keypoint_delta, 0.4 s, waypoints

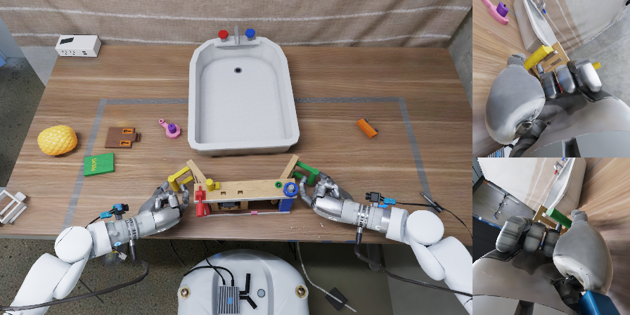R 202 777 338, -25 9 96, 97 1 25, 34, tips -51 -140 234, -47 -182 234, -20 -142 134, 1 -143 131, 21 -149 123. L -182 782 316, 12 8 99, 99 0 -12, 32, tips -67 145 219, -66 186 220, -32 149 122, -11 150 120, 9 156 112. Camera 845, -1 89 46, 100 1 0

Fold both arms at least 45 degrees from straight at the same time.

R500499499532501508467500491t505492497i503510497m500500500 L500500500468500504532500496t504508498i503491498r500500500
